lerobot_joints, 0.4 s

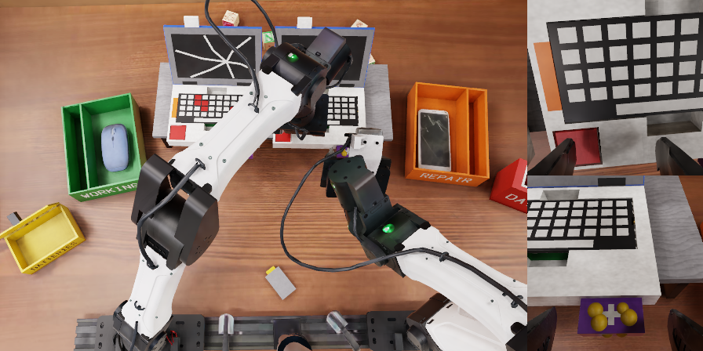R joints 36 73 29 2 30 25, 315 -128 125, 82 -3 -57, -5 -100 -3, 70. L joints -39 126 117 -72 -3 -32, 370 -31 138, 16 -8 -98, -13 -99 6, 53. Camera 24 27 902, 31 1 -95, -2 -100 -2
{"right_j1.pos": 35.9, "right_j2.pos": 72.9, "right_j3.pos": 29.2, "right_j4.pos": 2.4, "right_j5.pos": 30.3, "right_j6.pos": 25.3, "right_grip.pos": 74, "left_j1.pos": -38.6, "left_j2.pos": 126.0, "left_j3.pos": 117.3, "left_j4.pos": -71.9, "left_j5.pos": -3.0, "left_j6.pos": -31.8, "left_grip.pos": 56}

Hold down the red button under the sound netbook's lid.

{"right_j1.pos": 34.9, "right_j2.pos": 77.7, "right_j3.pos": 27.9, "right_j4.pos": 8.2, "right_j5.pos": 29.1, "right_j6.pos": 23.4, "right_grip.pos": 74, "left_j1.pos": -38.7, "left_j2.pos": 126.8, "left_j3.pos": 115.1, "left_j4.pos": -71.0, "left_j5.pos": -2.8, "left_j6.pos": -31.8, "left_grip.pos": 57}
